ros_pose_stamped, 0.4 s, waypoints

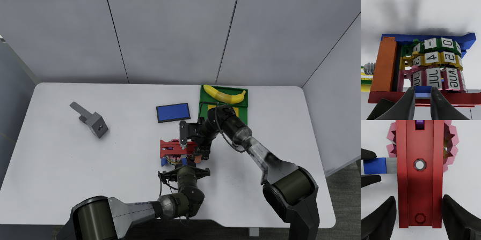R 350 -32 114, -4 25 -97, 100 8 -2, 46. L 290 6 108, 70 6 -71, -10 100 -1, 16. Camera 17 27 952, 46 0 -89, 3 -100 2
right_pose: {position: {x: 0.3501, y: -0.0323, z: 0.1136}, orientation: {x: -0.673, y: -0.728, z: -0.078, w: 0.100}}
right_gripper: {position: 0.0459}
left_pose: {position: {x: 0.2903, y: 0.0060, z: 0.1082}, orientation: {x: -0.047, y: 0.923, z: 0.015, w: 0.381}}
left_gripper: {position: 0.0160}

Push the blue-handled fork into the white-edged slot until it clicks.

right_pose: {position: {x: 0.3427, y: -0.0378, z: 0.0969}, orientation: {x: -0.674, y: -0.730, z: -0.047, w: 0.102}}
right_gripper: {position: 0.0000}
left_pose: {position: {x: 0.3002, y: 0.0124, z: 0.1012}, orientation: {x: -0.045, y: 0.925, z: 0.024, w: 0.376}}
left_gripper: {position: 0.0000}
